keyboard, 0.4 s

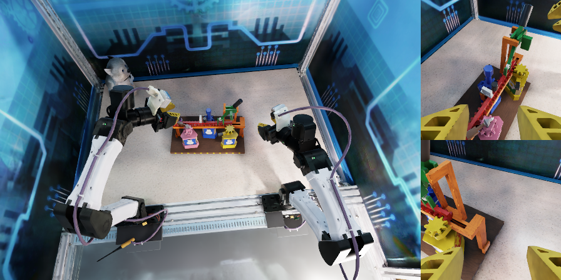R 198 729 456, -44 43 79, 87 -1 49, 49. L -140 652 457, 78 43 46, 51 0 -86, 37. Camera 982, -2 89 47, 100 2 0

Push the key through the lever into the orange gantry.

R> r1
